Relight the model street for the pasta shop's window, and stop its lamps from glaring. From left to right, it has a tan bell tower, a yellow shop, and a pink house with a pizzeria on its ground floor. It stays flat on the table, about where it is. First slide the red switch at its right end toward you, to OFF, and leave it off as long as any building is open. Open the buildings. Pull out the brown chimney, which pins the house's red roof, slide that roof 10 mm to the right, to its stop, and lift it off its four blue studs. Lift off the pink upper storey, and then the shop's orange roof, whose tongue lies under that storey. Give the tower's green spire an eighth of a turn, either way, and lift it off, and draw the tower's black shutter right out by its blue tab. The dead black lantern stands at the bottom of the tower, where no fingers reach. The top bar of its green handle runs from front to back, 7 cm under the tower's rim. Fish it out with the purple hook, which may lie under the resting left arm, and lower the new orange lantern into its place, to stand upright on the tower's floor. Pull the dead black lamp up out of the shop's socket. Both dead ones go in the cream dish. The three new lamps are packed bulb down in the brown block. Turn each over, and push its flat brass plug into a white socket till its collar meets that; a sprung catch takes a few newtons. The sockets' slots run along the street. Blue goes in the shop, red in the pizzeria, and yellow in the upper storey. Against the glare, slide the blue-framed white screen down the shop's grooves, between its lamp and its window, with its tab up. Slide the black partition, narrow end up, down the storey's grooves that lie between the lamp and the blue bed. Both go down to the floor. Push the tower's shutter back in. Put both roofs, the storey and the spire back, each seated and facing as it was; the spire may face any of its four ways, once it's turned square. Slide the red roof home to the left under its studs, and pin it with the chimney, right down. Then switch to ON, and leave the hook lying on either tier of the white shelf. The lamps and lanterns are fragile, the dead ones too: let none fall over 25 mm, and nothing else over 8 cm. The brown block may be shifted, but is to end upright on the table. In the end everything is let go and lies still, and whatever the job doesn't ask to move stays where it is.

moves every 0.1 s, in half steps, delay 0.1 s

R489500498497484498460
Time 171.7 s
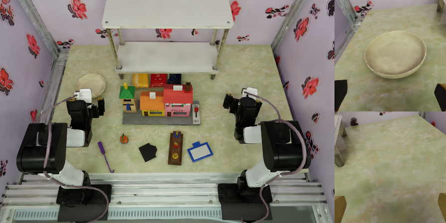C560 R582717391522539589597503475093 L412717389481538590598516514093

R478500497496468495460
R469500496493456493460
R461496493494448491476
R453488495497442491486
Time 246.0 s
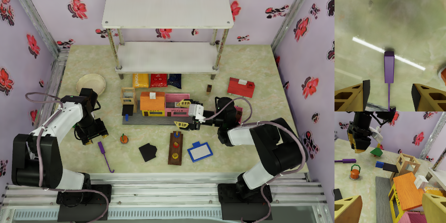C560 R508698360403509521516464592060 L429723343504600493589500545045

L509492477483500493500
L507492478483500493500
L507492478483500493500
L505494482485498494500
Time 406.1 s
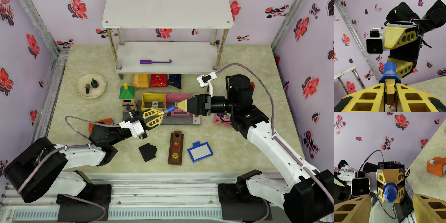C560 R508660346401511506512581558041 L496665342589466529543547422010

R483498500
R483500500
R487500501494504501500
R488502504494504501500
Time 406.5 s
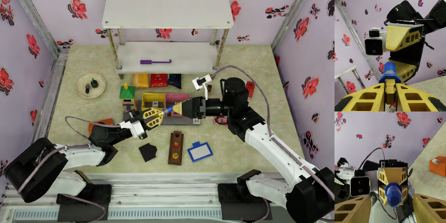C560 R505661345401511505512580558041 L496665342589466529543547422010

R486502503494504501500
R484504502494502501500
R484504502494502501500
R491502506494504501500
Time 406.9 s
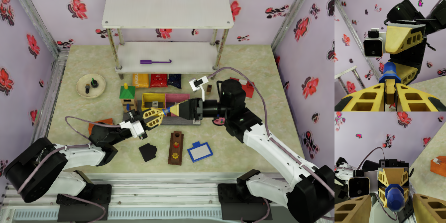C560 R502662344401511505512580558041 L496665342589466529543547422010

R496500507496504502500
R500498507496504502500
R499498504
R499496504
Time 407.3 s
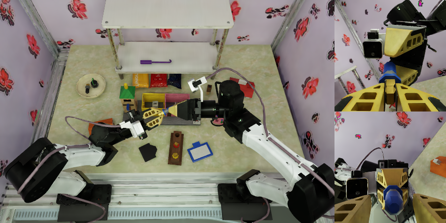C560 R502662344401511506512580558041 L496665342589466529543547422010

R499498504
R501498503
hold
R499500502497500501460
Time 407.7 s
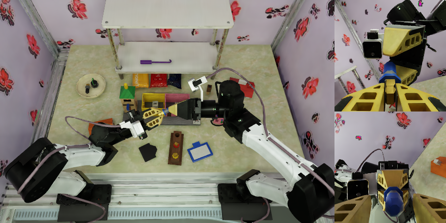C560 R501662345401510506512581557041 L496665342589466529543547422010

R499500502498500499460
R500500500500500500482
R501498498500500500486
R501498498500498500486
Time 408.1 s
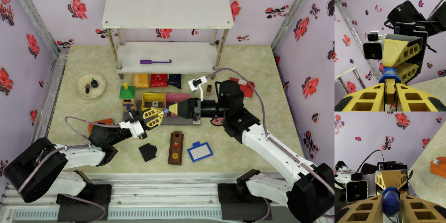C560 R501662345401510507512582556015 L496665342589465529543547423010

R501498498500498500486
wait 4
L502502501500500500526
L502502501500500500526
L502502501500500500519
hold
hold
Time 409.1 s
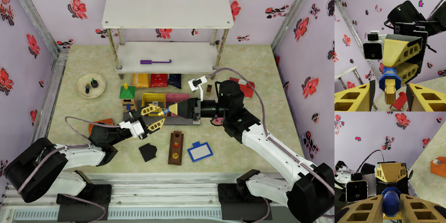C560 R501662345401510507512582556015 L496665343589465529543547423034

hold
R515492513498502496490 L475508490
R531488526498504492490 L450516481
R523486552499514480490 L444524455500504514500
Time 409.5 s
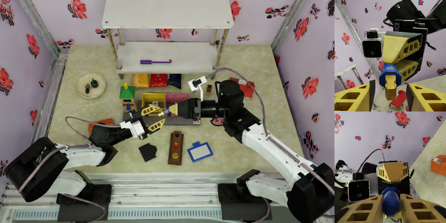C560 R502662345401511507513583555015 L495667343590468530543546422034

R506492567501518470490 L448506426502510526500
R487504573499520458490 L470498405504516537500
R485522579497526452490 L489530410494516552500
R484530576496530449490 L505580436480512569500
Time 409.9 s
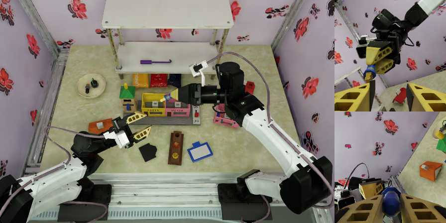C560 R502657357404522514526581553015 L485662332591469529541553426034

R487534573497532447490 L512590447474512574500
R489532573500534447490 L504584459475510575500
R492528572500536447490 L495574465481510571500
R495528572502538448490 L488566475486508568500
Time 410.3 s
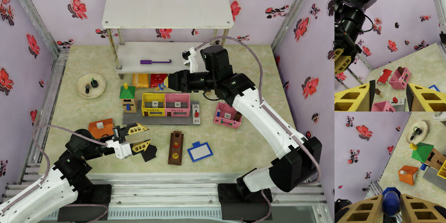C560 R498658368413543525550574546015 L485669325597499526522556420034

R496526570502538448490 L483560479488510564500
R497526568502538448490 L481556485489510563500
R498526567503540446490 L478552493490510561500
R501532563500540447490 L477546499492510558500
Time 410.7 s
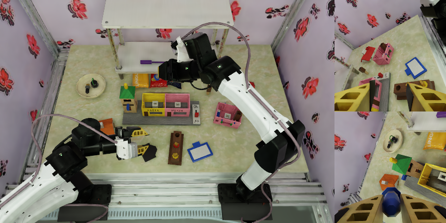C560 R493659379429560537571560537015 L484677324592531523503554416034

R503540560500540447490 L476538500493512556500
R506556555498542446490 L473534504495512554500
R510572550494542445490 L473530504496512553500
R512590535492536448490 L473526501496512548500
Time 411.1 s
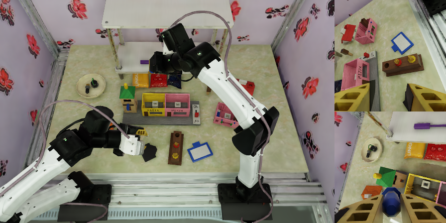C560 R488662388450573547586543526015 L482683326580558518485548414034

R518602524491532453490 L474520499495512543500
R523602513490528457490 L477516494497512537500
R517596511493524461490 L480510494498512532500
R511594512495522465490 L482508495498510532500
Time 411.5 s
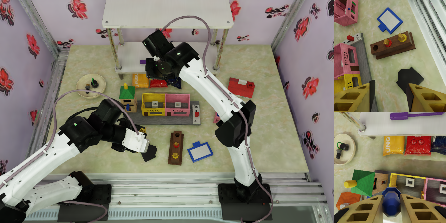C560 R487675391469583547595528515015 L480688329566574513473540413034

R509596511496520466490 L483510496495510533500
R512568508498516474490 L488502492496510524500
R512572508498516474490 L487504491496510524500
R513582506496516471490 L487504491495510525500
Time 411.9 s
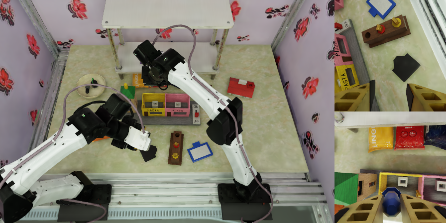C560 R486688392483588545598516507015 L477692331551585511465533412034

R510598507495516468490 L487506494494510530500
R508608506496514471490 L484510499491512538500
R511596505499512477490 L479514498491512542500
R515566506502510482490 L482508495492510533500
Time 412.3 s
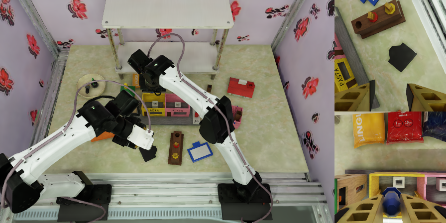C560 R485701392493591541600506502015 L476694333537592508458525413034

R511560512506508487490 L478510490492510533500
R507556512507506490490 L477506487492510533500
R508560510507506490490 L481506489490510532500
R506544509506504492490 L483502489491508523500
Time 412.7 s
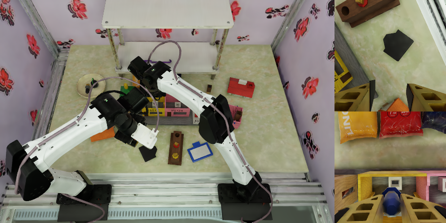C560 R485710392497592540600503500015 L475697335522597506452516414034

R505534511507504493490 L482502488493506522500
R506530509507504493490 L483498486492508519500
R510536507506504492490 L487498487492508519500
R511536505506504492490 L487500487491508520500
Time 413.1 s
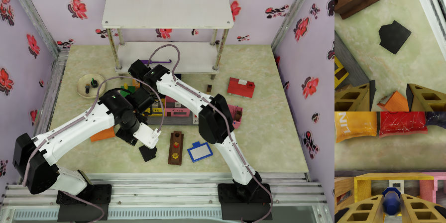C560 R485714392496591540600504500015 L474699336512599505450511414034

R511532505506504492490 L487498484490506518500
R510530507506504492490 L487498484490506518500
R510526507507504493490 L485496483490506518500
R511522505506504492490 L488494482491506513500
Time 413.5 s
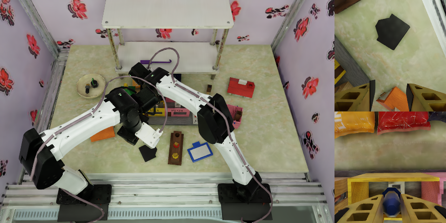C560 R485717392496591540600504500015 L473700337505600504449506414034

R514520505507504490490 L489492480492506509500
R512512503506504492490 L490492479491504506500
R514512505506504492490 L492492480491504506500
R515512503505504489490 L493490478491504506500
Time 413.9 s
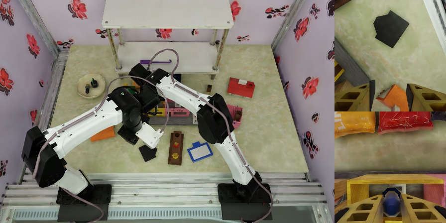C560 R484718393496591541600504500015 L472700338502600504448505415034

R515512503505504489490 L494492481492504504500
R513510502504504491490 L494496484493504503500
R510510500502502494490 L495500489494502501500
R506508499 L500500493
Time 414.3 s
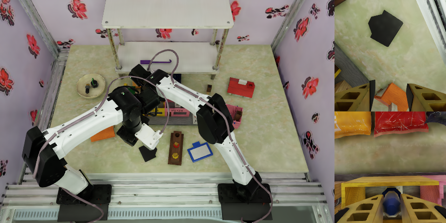C560 R486719393499590543600501499015 L471699336500600502447501415034

R503504499 L502500497
L504500498
L504500498
hold
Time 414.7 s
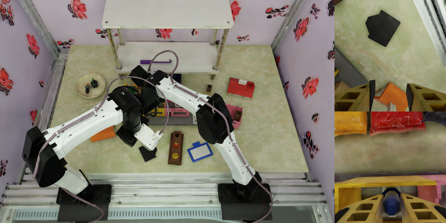C560 R487719393501590543600500499015 L471699335499600501446500416034

hold
hold
hold
hold
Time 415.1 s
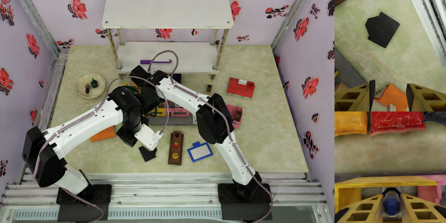C560 R487720393501590543600500499015 L471699335500600500446500416034

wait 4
L479500498
L463500497
L452500492
L458498494
L462498491
L465502491
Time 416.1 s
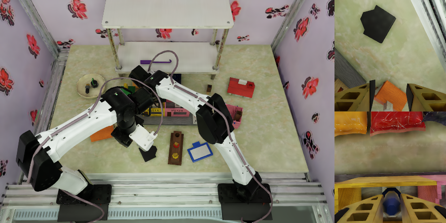C560 R487720393501590543600500499015 L467699334500600500446501416034

L463504490
L465502491
L468500490
L468502490
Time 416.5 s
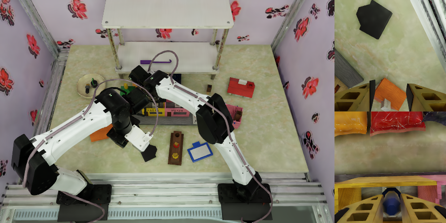C560 R487720393501590543600500499015 L464699334501600501446501416034

L467502488
L470502487
L476502489
L481502489
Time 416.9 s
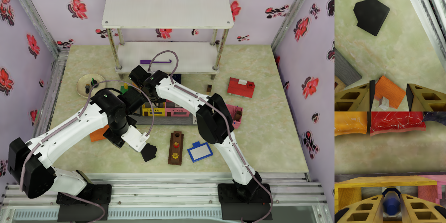C560 R487720393501590543600500499015 L461699334501600501445502416034

L481504489
L482504490
L482504490
L487502491
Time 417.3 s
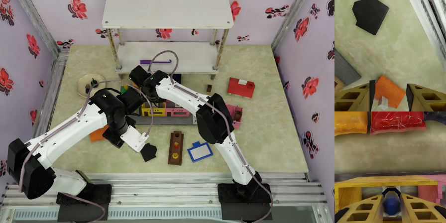C560 R486720393501590543600500499015 L460699333501600501445501416034

L491500492
L495500497
hold
hold
